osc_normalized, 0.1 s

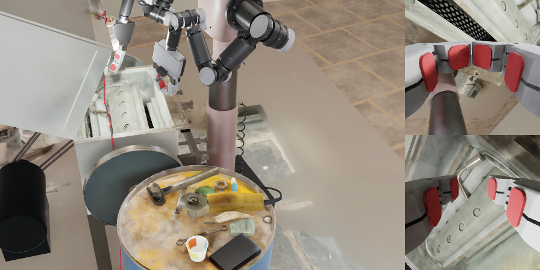R 489 -264 130, 36 0 -93, -83 -45 -32, 56. L 327 57 164, 5 -34 -94, 36 -87 34, 0. Base. Head -6 60. Camera 942 1856 1378, -32 -72 -61, -91 41 0

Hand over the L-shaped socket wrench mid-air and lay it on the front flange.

[0.014, -0.006, -0.012, 0.043, -0.014, -0.155, -0.06, 0.000, 0.000, 0.000, 0.000, 0.000, 0.000, 1.00, 0.000, 0.000, 0.000, 0.000, 0.000]
